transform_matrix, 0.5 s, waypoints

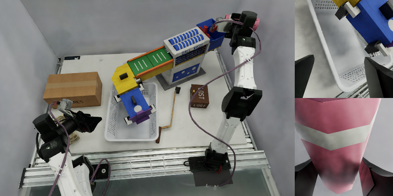R 574 -525 379, 88 -40 -26, 26 -4 96, 61. L 203 242 213, 75 -61 -26, -45 -76 48, 83. Camera -141 10 932, 51 -3 -86, -7 -100 -1
right matrix: 0.392 0.262 0.882 0.574 0.917 -0.039 -0.397 -0.525 -0.069 0.964 -0.255 0.379; gripper: 0.061
left matrix: 0.482 -0.446 0.754 0.203 0.245 -0.757 -0.605 0.242 0.841 0.477 -0.256 0.213; gripper: 0.083

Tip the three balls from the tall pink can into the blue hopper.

right matrix: 0.358 0.107 0.928 0.561 0.858 -0.430 -0.281 -0.529 0.369 0.896 -0.246 0.360; gripper: 0.021
left matrix: 0.484 -0.446 0.753 0.203 0.245 -0.757 -0.606 0.242 0.840 0.478 -0.257 0.213; gripper: 0.084
